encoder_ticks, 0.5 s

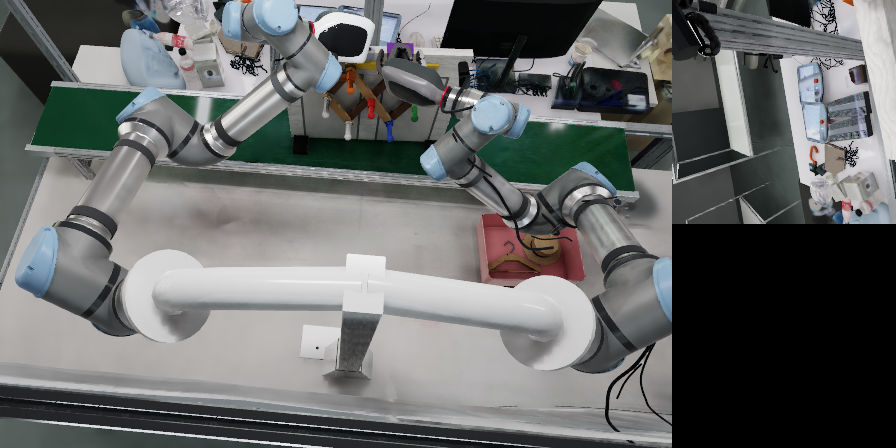R joints 67 -25 111 -230 -118 174, 721 -81 648, 91 4 -42, -4 100 0, 81, tips -31 82 209, -28 178 208, -24 122 123, -46 121 109, -64 115 91. L joints -76 -175 -81 47 143 -203, 730 51 651, 42 1 -91, 4 -100 0, 81, tips 36 83 204, 31 178 204, 26 121 119, 47 120 105, 66 113 87. Camera -203 24 1623, 40 3 -92, 8 -100 0
2810,1768,3309,-567,702,4033,81,-31,82,209,-28,178,208,-24,122,123,-46,121,109,-64,115,91,1178,55,1126,2588,3674,-265,81,36,83,204,31,178,204,26,121,119,47,120,105,66,113,87

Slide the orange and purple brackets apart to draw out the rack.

2807,1763,3303,-558,703,4032,89,-31,82,209,-28,178,208,-24,122,123,-46,121,109,-64,115,91,1184,60,1125,2586,3671,-262,88,37,83,204,31,178,204,26,121,119,47,120,105,66,113,87
